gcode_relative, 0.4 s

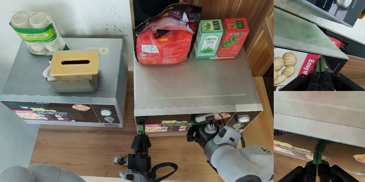R 612 193 224, 49 61 -62, 77 -63 -2, 0. L 490 367 201, 78 50 36, -51 19 84, 0. Camera 236 157 1122, 37 31 -88, 55 -83 -6

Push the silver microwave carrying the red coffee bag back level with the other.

T1 G91 G1 X-0.1 Y-3.1 Z-1.8 A-0.1 B0.2 C-0.2 S0.4
T2 G91 G1 X-0.1 Y-2.1 Z-0.6 A-0.1 B0.1 C-0.5 S0.2
